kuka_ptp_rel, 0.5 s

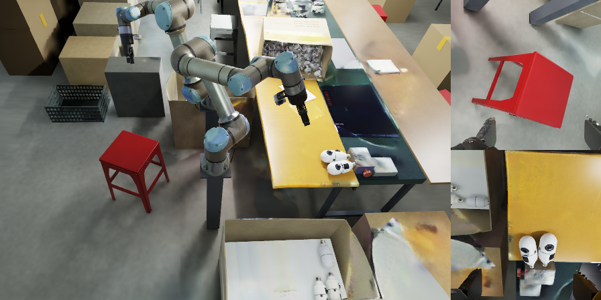R joints 45 -127 111 -95 -72 -42, 368 -311 426, 46 -1 -89, -1 100 -1, 87. L joints 225 -66 87 -80 -69 -52, -510 438 165, 9 -60 -79, -1 -80 60, 88. Camera -67 -1209 1304, 8 63 -77, 100 -6 5

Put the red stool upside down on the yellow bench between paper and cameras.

L: PTP_REL {A1 -2.38, A2 17.86, A3 -1.68, A4 2.01, A5 6.55, A6 -11.60}
